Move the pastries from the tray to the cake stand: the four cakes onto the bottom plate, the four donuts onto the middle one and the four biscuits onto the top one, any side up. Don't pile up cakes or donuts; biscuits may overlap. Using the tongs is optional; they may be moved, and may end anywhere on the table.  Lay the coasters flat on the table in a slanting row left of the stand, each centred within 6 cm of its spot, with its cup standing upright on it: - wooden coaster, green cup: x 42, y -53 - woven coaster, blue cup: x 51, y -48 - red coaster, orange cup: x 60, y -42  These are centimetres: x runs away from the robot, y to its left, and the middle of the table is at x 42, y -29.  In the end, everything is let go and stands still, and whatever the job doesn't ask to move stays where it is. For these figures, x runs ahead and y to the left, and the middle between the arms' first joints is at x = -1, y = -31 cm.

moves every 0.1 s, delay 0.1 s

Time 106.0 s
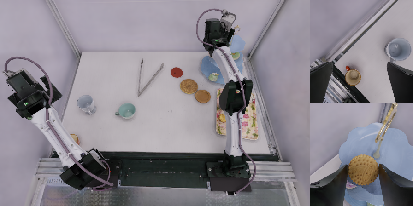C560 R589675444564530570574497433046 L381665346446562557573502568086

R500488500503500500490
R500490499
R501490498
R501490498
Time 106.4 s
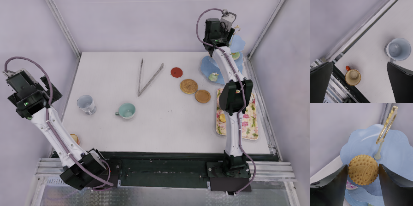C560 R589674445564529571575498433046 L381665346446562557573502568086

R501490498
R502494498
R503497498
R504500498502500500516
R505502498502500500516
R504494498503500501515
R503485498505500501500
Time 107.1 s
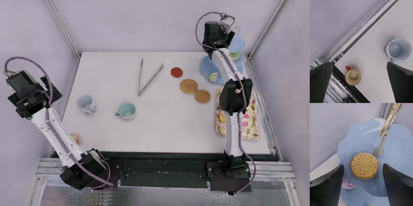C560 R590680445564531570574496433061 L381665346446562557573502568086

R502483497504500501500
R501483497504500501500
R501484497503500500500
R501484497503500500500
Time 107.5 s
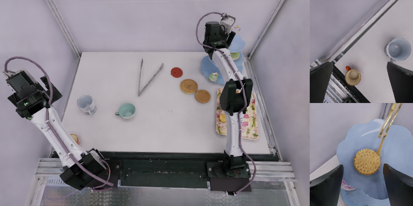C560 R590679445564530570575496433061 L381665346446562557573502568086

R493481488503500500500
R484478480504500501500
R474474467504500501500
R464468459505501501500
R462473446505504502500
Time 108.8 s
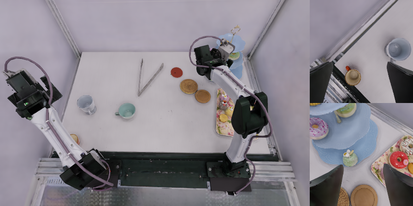C560 R581688400572541556561501421061 L381665346446562557573502568086

R520536419498520504500
R522536418497520503500
R521534419497519502500
R520534420497519502500
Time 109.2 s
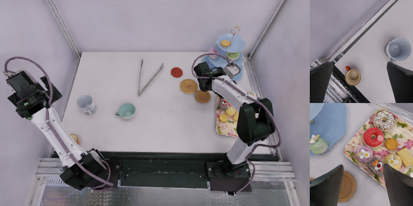C560 R586701378578549540546501411061 L381665346446562557573502568086

R519537421497518503500
R514537440497514502500
R509535460498509501500
R504521480499505500500
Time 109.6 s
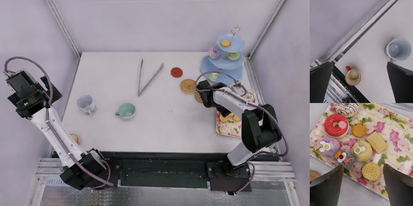C560 R590712361581552528532501405061 L381665346446562557573502568086

R502512489
R501504494
R501503494498501497500
R502502492496500497500
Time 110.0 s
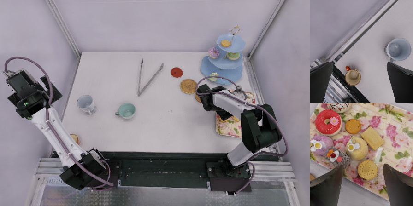C560 R590714360580553528530504405061 L381665346446562557573502568086

R502502492496500497500
R502502491495500496500
R502502491495500496500
R502502492495500496500
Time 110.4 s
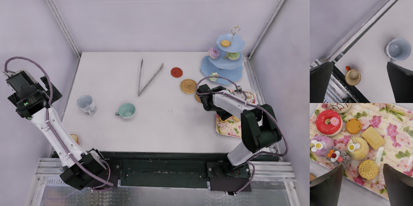C560 R590714360580553528529506405061 L381665346446562557573502568086

R503502491495499496500
R503502491494499496500
R503502491494499496500
R503502491494499496500
R503502491495499496500
R503502491495499496500
R503502491495499496500
R503502491495499496500
R503501492495499496500
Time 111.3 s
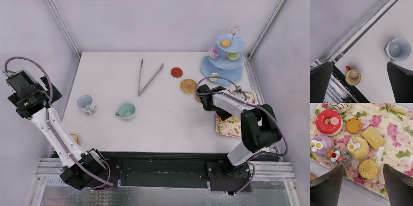C560 R590715360580553528530505405061 L381665346446562557573502568086

R503501492495500496500
R503500495496500497500
R503500496497500497500
R503498498
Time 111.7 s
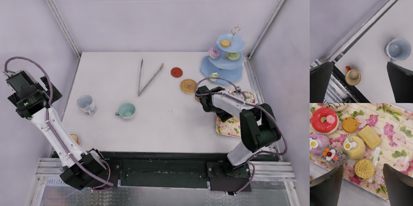C560 R590715358581553526530502405061 L381665346446562557573502568086

R502498498
R502498498
R502498498
R502498498
R502498499
R502498499
R502498500
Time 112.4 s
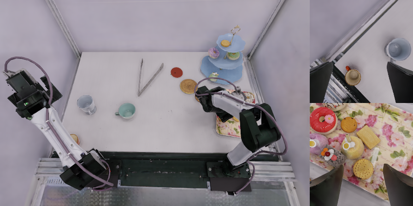C560 R590716358581553526530500405061 L381665346446562557573501568086

R502498501
R502498501
R501511501
R501524501
R501537502502500498500
R499541505504500499500
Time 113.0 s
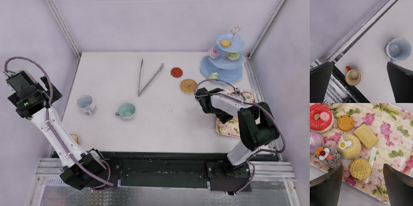C560 R591721356582553523530495405061 L381665346446562557573501568086

R497533509506500500500
R496523511508500500500
R496516511508500500500
R497513509507500500500
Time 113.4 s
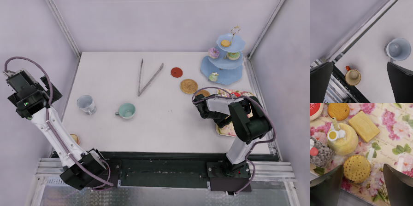C560 R590730356582552524530497405061 L381665346446562557573501568086

R498515506505501501500
R497519504503501502500
R497516502502501502500
R497509503503501503500
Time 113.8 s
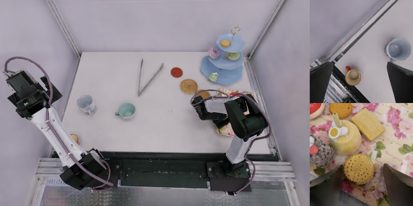C560 R590733357584549526530498405061 L381665346446562557573501568086

R496509503502501504500
R496509502502500504500
R495508502501500504462
R495508502501500504462
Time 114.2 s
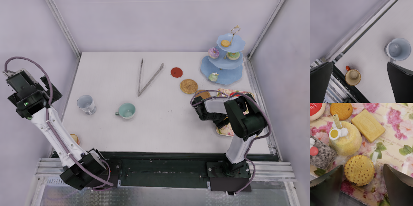C560 R591733358584548527530500405052 L381665346446562557573501568086

R495508501500501504472
R496508500500501504478
R496508500500500504478
R496507500500500503478
R496508500500500504490
R496508500500501504490
R496488500499500504490
R497468500499500504490
R497449500499500504490
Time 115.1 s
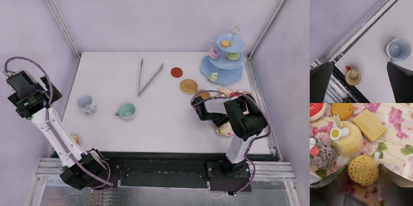C560 R590732357583549526530499405046 L381665346446562557573501568086

R497433503500500503490
R500430502
R504433498496498500490
R511436505496490499490
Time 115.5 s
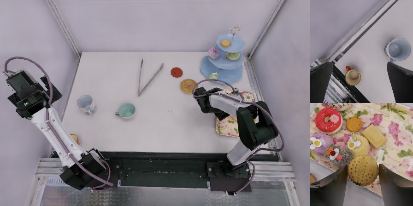C560 R589713361581550529531505405046 L381665346446562557573501568086

R516436515497482498490
R521443530500472497490
R522449545503465497490
R520459557505458496490
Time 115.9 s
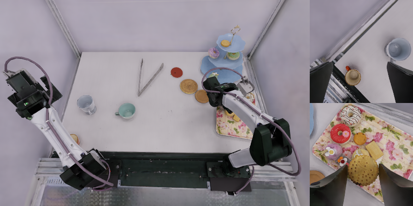C560 R595696363576550542546504411046 L381665346446562557573501568086

R518464565505453495490
R516461572508449494490
R513453577513446494490
R509448577516445494490
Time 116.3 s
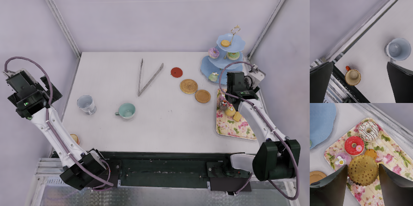C560 R605692375558552563573503432046 L381665346446562557573501568086

R505447575517445494490
R504444574518445494490
R503438574520445494490
R503434570521446494490
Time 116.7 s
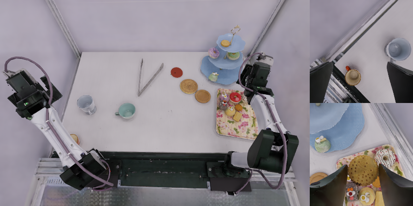C560 R613687391526549583594507466046 L381665346446562557573501568086

R502434567521446494490
R501436565521446494490
R499441561520447494490
R490454557517455495490
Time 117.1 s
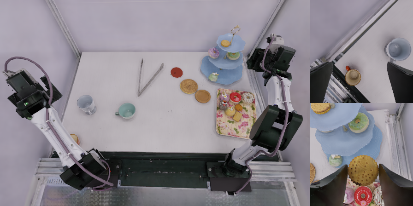C560 R620674411489538592599507508046 L381665346446562557573501568086

R481465554514463496490
R472476549510474497490
R466481550509482497490
R467483543508487498490
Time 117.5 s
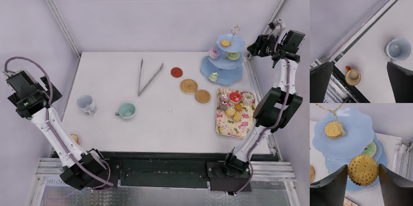C560 R619671429468534588594506532046 L381665346446562557573501568086

R473482538508491498490
R485486528508495498490
R493490520508497498490
R497496512507498498490
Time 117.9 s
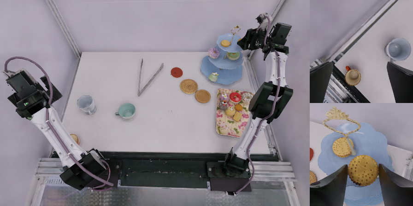C560 R611674438462534586592505539046 L381665346446562557573501568086

R499498511508498498490
R499495509509498498490
R499493509509498498490
R499486508509498498490
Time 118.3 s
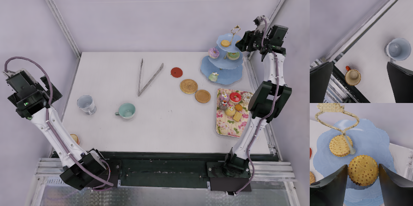C560 R611678438462535586592506538046 L381665346446562557573501568086

R499480508510498498490
R499481507509498498490
R499481507509498498490
R499481507509498498490
R498481507509497498490
R498481507509497498490
R498481507509497498490
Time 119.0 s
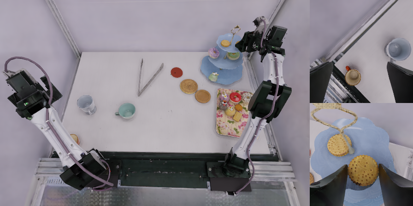C560 R611678439463535586593505537046 L381665346446562557573501568086

R498481507509497498490
R498481507509497498490
R498481507509497498490
R498481506509497499490
R498484505508497499490
R498487503506498499490
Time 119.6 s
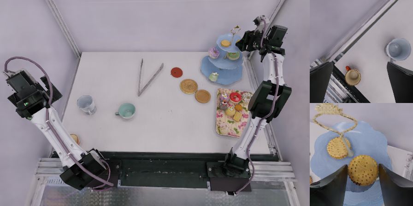C560 R611676440463531587592503538046 L381665346446562557573501568086

R498490502504498500490
R497492501503498500490
R497493500503498500490
R497493500503498500490
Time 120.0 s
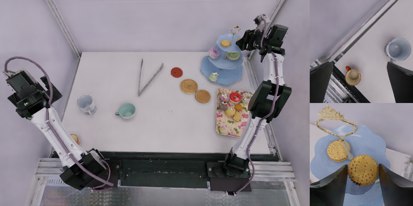C560 R612675440463530588592502538046 L381665346446562557573501568086

R497493500503498500490
R497494500
R497494500
R497495499
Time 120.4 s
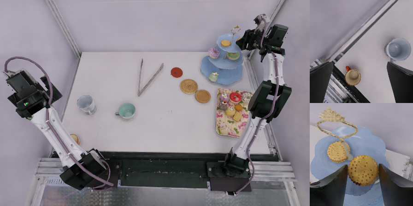C560 R611674441463529588592501539046 L381665346446562557573501568086

R498496499
R498496499
R498503499501499501516
R498509499501499501516
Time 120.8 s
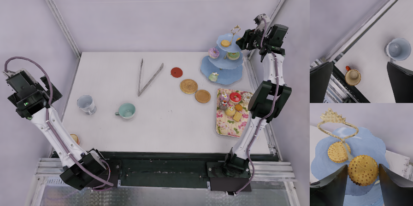C560 R611674441462529588592501539046 L381665346446562557573501568086

R498509499500499501515
R498503498
R498494499
R498494499
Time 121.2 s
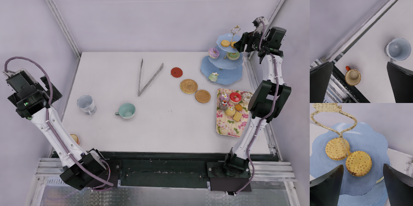C560 R611678441462530588592502539061 L381665346446562557573501568086

R498494499
R498494499
R503492488
R508489477
R515484459
R521472447503500499500
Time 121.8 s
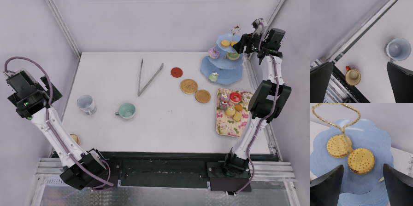C560 R610679438460530587591504541061 L381665346446562557573501568086

R523465433500497495506
R517460426496493491506
R496463421489484485505
R479470416483477481500
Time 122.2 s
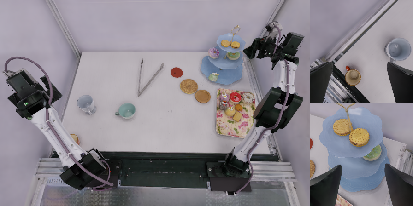C560 R619669419462534586591499541067 L381665346446562557573501568086

R465488412480468481500
R460510404478463484500
R460537400476460489500
R460553400476459492500
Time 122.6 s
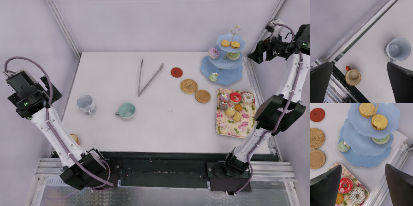C560 R612663401450553569575487565067 L381665346446562557573501568086

R465567412481463497500
R470572426486468502500
R475571439492474504500
R481563452500478503500
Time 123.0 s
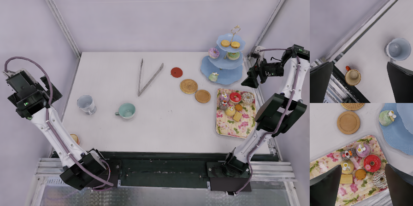C560 R604687380434565537551502586067 L381665346446562557573501568086

R485561461503481503500
R488562467505482503500
R493550479506487502500
R497541488506491501500
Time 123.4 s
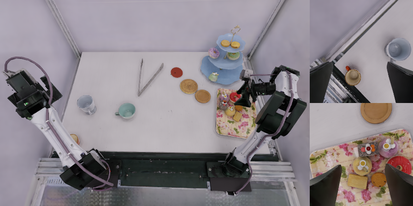C560 R599708369426563525535504594067 L381665346446562557573501568086

R500524495504495501500
R500514496501498502500
R499505494499499503500
R497502491497500504500
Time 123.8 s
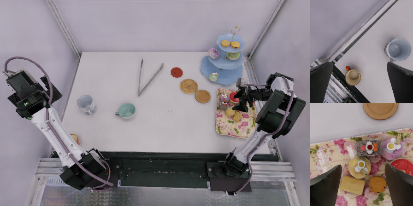C560 R600714371427563526531497595067 L381665346446562557573501568086

R496502489496500505500
R496502488495501505500
R496502488495501505500
R495502488495501505500
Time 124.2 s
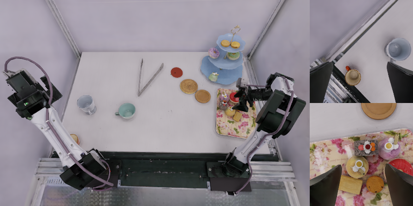C560 R600714371427563526530496595067 L381665346446562557573501568086

R495501488495501505500
R495501488495501505500
R495500488495501505500
R495500488495501505500
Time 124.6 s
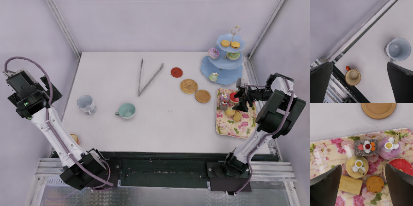C560 R601714371427563526531495595067 L381665346446562557573501568086

R495500488494501505500
R495500488494501505500
R495499488495501505500
R494499489495500505500
R494499489495500505500
R494499489495500505500
R494499489495500505500
R494499489495501505500
R494499489495501505500
R494499489494501505500
R495498490495501505500
R495498490495501505500
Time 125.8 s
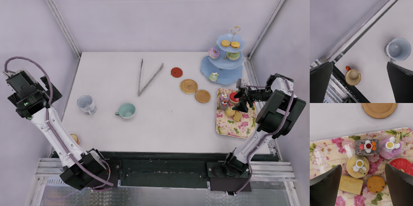C560 R601714370427563526531496595067 L381665346446562557573501568086

R495498490495501505500
R499508491495507505500
R503517493496513506500
R503530494496513506500
R503535501500509503500
R502530506502505502500
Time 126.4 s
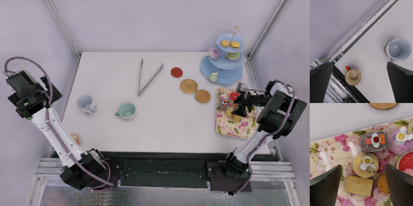C560 R602723367428563530540502592067 L381665346446562557573501568086

R501528507502503502500
R500523505501502502500
R499518504501502503500
R498515502501502503500
